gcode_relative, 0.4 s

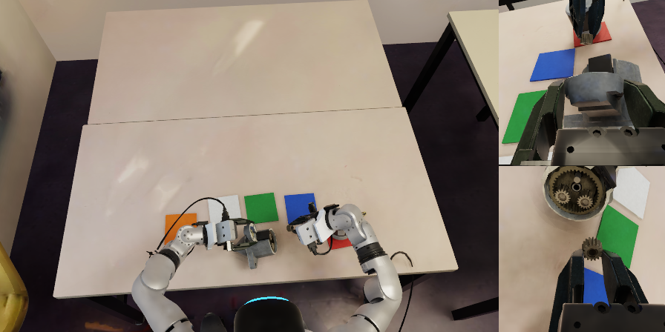R 327 -97 92, 13 70 -71, 81 34 49, 16. L 313 21 103, 14 -95 -27, -98 -9 -20, 50. Camera -18 41 1085, 48 -2 -88, -5 -100 0

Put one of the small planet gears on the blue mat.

T1 G91 G1 X33.3 Y-20.8 Z-6.9 A-14.3 B-7.6 C-2.1 S1.8
T2 G91 G1 X0.0 Y0.0 Z0.0 A0.0 B0.0 C0.0 S30.4
